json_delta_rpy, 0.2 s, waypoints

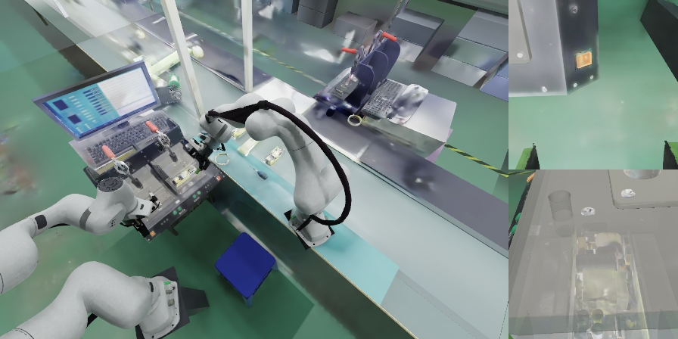R 517 53 43, -30 86 -41, 94 33 0, 87. L 262 346 112, -6 18 -98, -94 -35 -1, 88. Camera -204 11 1035, 47 -24 -85, -45 -89 0

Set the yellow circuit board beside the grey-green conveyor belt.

{"right": {"position": {"x": 3.1, "y": 12.8, "z": -14.7}, "rotation": {"roll": -0.7, "pitch": -0.4, "yaw": -0.6}, "grip": 1.00}, "left": {"position": {"x": 0.0, "y": -0.3, "z": 0.1}, "rotation": {"roll": 0.0, "pitch": 0.0, "yaw": -0.1}}}
